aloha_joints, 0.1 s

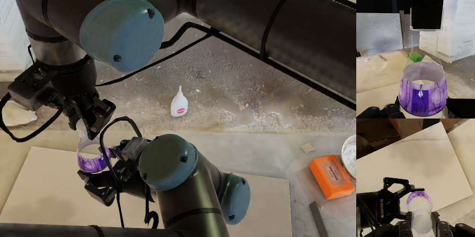R joints 138 -57 58 -91 -90 80, 379 130 241, 0 0 -100, 53 85 0, 34. L joints 12 -56 87 -62 -52 20, 382 133 118, 46 79 -40, 87 -50 0, 60. Camera -11 -12 748, 63 -3 -78, -1 -100 3
[0.211, -0.983, 1.526, -1.076, -0.915, 0.353, 0.69, 2.416, -0.995, 1.009, -1.585, -1.570, 1.405, 0.39]

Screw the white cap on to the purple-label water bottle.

[0.211, -0.983, 1.526, -1.076, -0.915, 0.353, 0.24, 2.417, -0.988, 1.028, -1.607, -1.570, 1.405, 0.00]
